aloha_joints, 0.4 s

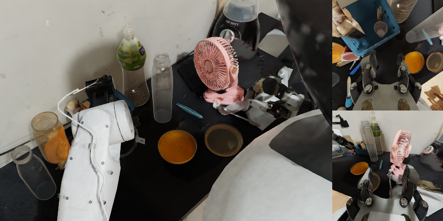R joints -170 -45 125 -134 -45 0 -33, 288 -334 144, 97 26 -1, 26 -97 0, 85. L joints 46 -75 -48 -103 52 23 -77, 476 -4 97, 48 -41 -78, -48 -86 16, 55. Camera 32 237 717, 49 -44 -75, -67 -74 0
[0.797, -1.310, -0.839, -1.803, 0.909, 0.404, -1.340, 0.46, -2.960, -0.777, 2.183, -2.337, -0.792, 0.001, -0.581, 0.71]

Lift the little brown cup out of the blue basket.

[0.443, -1.627, -0.724, -1.215, 1.045, 0.678, -1.408, 0.46, -2.960, -0.777, 2.183, -2.337, -0.792, 0.001, -0.581, 0.71]
